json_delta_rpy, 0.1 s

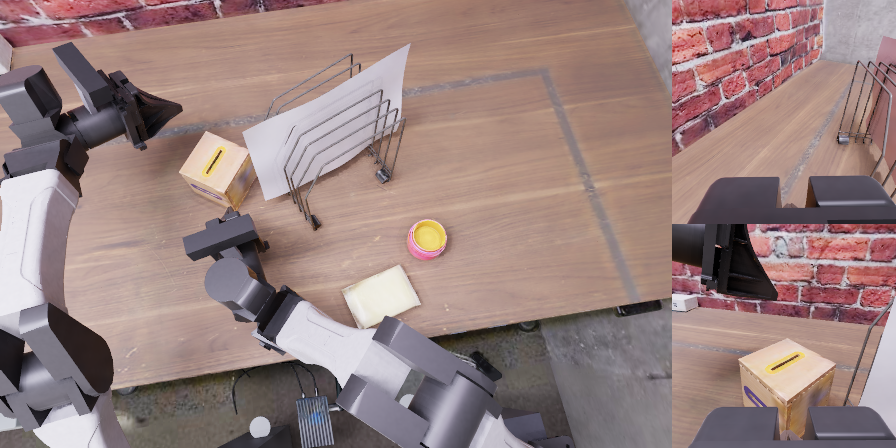R 460 117 76, 97 18 -13, 19 -98 4, 0. L 620 175 157, 51 -83 -24, -85 -53 1, 0. Camera 166 -21 773, 33 -4 -94, -17 -99 -2

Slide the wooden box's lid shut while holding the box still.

{"right": {"position": {"x": 7.0, "y": -2.7, "z": -5.6}, "rotation": {"roll": 0.1, "pitch": -0.2, "yaw": 0.1}}, "left": {"position": {"x": -18.5, "y": 6.6, "z": 3.5}, "rotation": {"roll": 3.8, "pitch": 2.6, "yaw": 1.5}}}
